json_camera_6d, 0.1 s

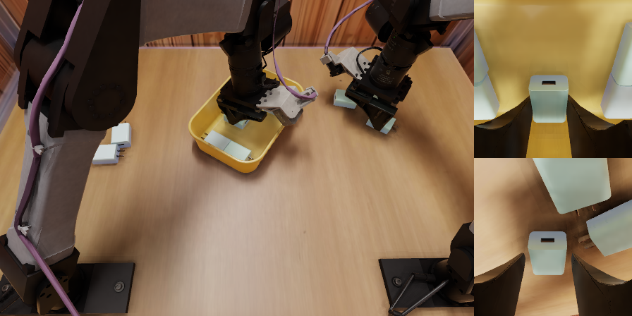R 312 -89 616, -1 50 86, 58 -70 41, 50. L 4 -92 613, 13 59 79, -54 72 -44, 34. Camera 504, 1 -51 -86
{"right": {"position": [0.312, -0.089, 0.616], "rotation": [-0.815, -0.505, 0.285, 0.580, -0.702, 0.413], "gripper": 0.050}, "left": {"position": [0.004, -0.092, 0.613], "rotation": [0.833, 0.368, -0.414, -0.538, 0.716, -0.445], "gripper": 0.034}}

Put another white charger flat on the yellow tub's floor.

{"right": {"position": [0.312, -0.089, 0.616], "rotation": [-0.815, -0.505, 0.285, 0.580, -0.702, 0.413], "gripper": 0.022}, "left": {"position": [0.004, -0.092, 0.613], "rotation": [0.833, 0.368, -0.414, -0.538, 0.716, -0.445], "gripper": 0.050}}
